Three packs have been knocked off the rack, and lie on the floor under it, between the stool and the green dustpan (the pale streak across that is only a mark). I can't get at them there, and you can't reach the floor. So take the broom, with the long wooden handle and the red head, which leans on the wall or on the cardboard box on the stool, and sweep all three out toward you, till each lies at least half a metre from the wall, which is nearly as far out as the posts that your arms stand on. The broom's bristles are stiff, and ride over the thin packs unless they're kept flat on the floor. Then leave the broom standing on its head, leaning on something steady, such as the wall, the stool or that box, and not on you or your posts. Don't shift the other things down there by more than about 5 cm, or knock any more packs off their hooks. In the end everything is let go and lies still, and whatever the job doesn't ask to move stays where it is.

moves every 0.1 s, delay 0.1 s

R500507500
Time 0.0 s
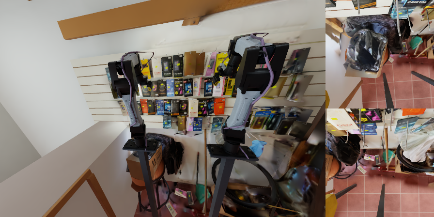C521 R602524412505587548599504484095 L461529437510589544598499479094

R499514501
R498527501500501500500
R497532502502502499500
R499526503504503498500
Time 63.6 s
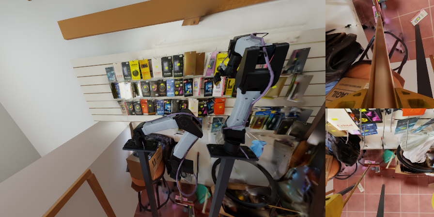C521 R602524412505587549599503484082 L513671360510596526457527414022

L444496445477497524490
L444495443477497524490
L445495445478496524490
L446494447478496525490
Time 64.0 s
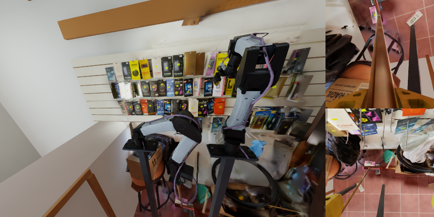C521 R602524412505587549599503484082 L510670352510597524456526414022

L445494448479496525490
L445494449480497526490
L446494449480497526490
L447494450481497526490
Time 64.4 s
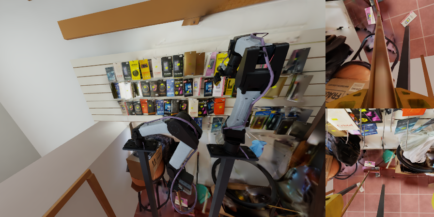C521 R602524412505587549599503484082 L507669343509597522456524414022

L448494451481497526490
L449494451482497526490
L449493452482497526490
L449493452483497526490
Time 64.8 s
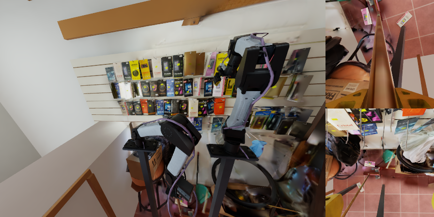C521 R602524412505587549599503484082 L505668335509597521455523414022

L450493454484498525490
L451493455485498525490
L455491465488499523490
L460489474490499522490
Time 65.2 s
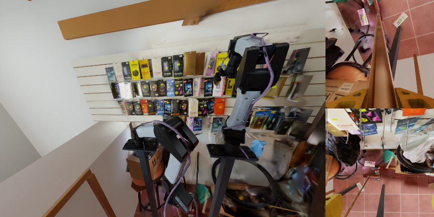C521 R602524412505587549599503484082 L502667328508598521454522414022

L465481491497500518490
L470474505504501514490
L472469512506501513490
L473466522508500512490
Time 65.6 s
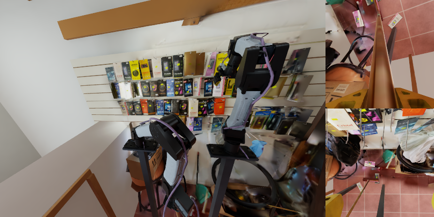C521 R602524412505587549599503484082 L502664322507598516453518414022

L479470531509495512490
L483473541511492512490
L488478550512488512490
L489481557513484513490
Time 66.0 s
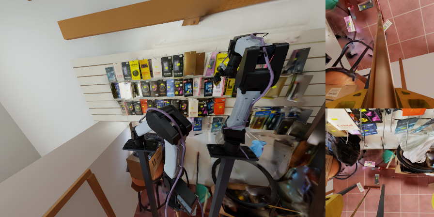C521 R602524412505587549599503484082 L505656319507599508457510410022

L488483562512482515490
L486485563510481516490
L482486565507480516490
L479486564504480516490
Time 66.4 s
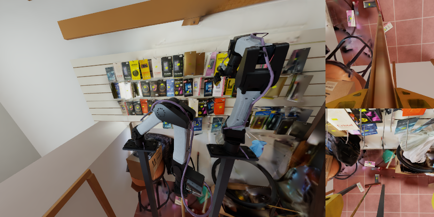C521 R602524412505587549599503484082 L515653330506599509477510403022

L473488547503487515490
L473489541500487514490
L474490538497486513490
L475490529496488512490
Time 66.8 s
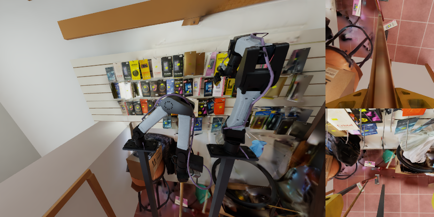C521 R602524412505587549599503484082 L517651346501599511496511401022

L478490532494485510490
L478491533493485509490
L477491524493488509490
L477492527492485508490
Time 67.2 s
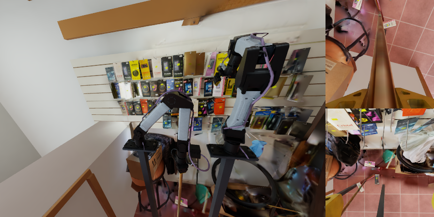C521 R602524412505587549599503484082 L518650358499600508515508401022

L475492528492484507490
L474493519492489508490
L471496522491486507490
L469499522491485506490
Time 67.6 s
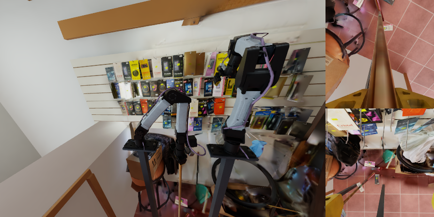C521 R602524412505587549599503484082 L519649370501600505532504405022

L469499513490489507490
L470501516491487506490
L471503515492488504490
L471504512492489504490
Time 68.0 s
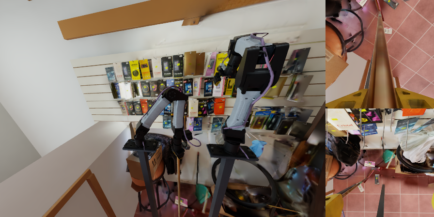C521 R602524412505587549599503484082 L517649381503600504547502412022

L472506511492490504490
L475507506493492504490
L475508502493494504490
L476507498492495504490
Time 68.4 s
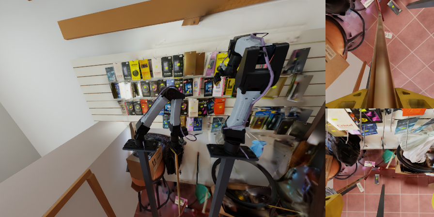C521 R602524412505587549599503484082 L515650390505600505558502419022

L477506494492496505490
L477505491492497505490
L478505490492498506490
L478505490493498506490
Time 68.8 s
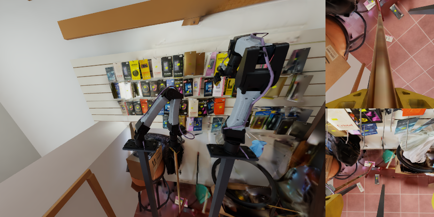C521 R602524412505587549599503484082 L514651395506600507562502422022

L479505491493498505490
L480505492494498505490
L481504491494499505490
L483504488494500505490
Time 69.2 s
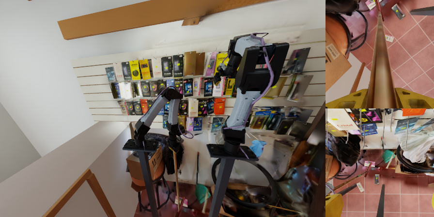C521 R602524412505587549599503484082 L512652397505600508565502424022

L484503487493500505490
L485503486493500504490
L485503485493500504490
L485503484492500504490
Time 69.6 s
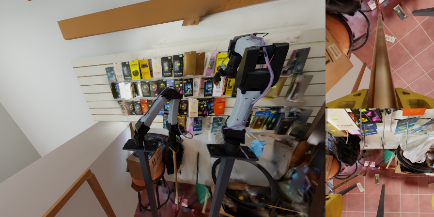C521 R602524412505587549599503484082 L512652397505600509565504424022

L485503485492500504490
L486503485493500504490
L489502487494500503490
L492501489495501503490
L494501493497501502490
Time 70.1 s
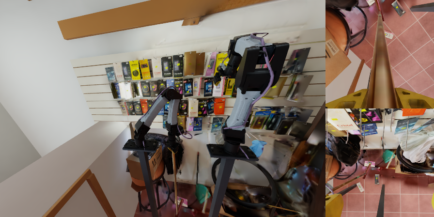C521 R602524412505587549599503484082 L510653395503600505565501424022

L497500497
hold
L502499503
L503499505
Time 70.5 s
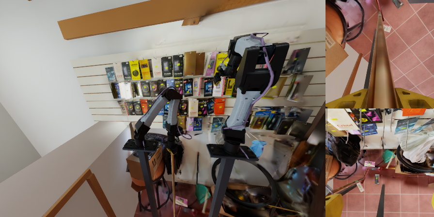C521 R602524412505587549599503484082 L507653392501600500565500424022

L504499505
L504499505
L503499504
L502499502
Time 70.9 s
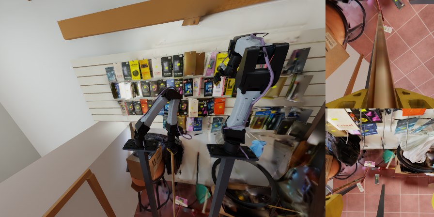C521 R602524412505587549599503484082 L508653393501600502565501424022

hold
hold
hold
L499500498
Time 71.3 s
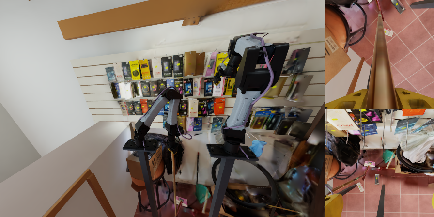C521 R602524412505587549599503484082 L509653394502600504565502424022

L499500498
L499500498
L499500498
hold
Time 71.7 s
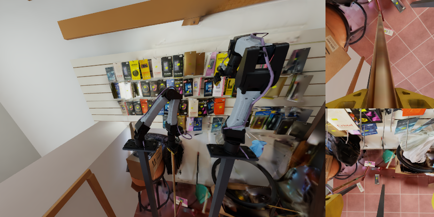C521 R602524412505587549599503484082 L508653394502600504565502424022

hold
L502500500
L503500501
L503499501
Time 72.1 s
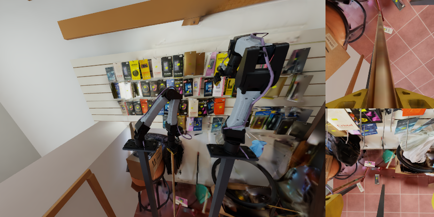C521 R602524412505587549599503484082 L508653393501600502565501424022

L502500502
L502500502
L502500502
L502500501
L502500501
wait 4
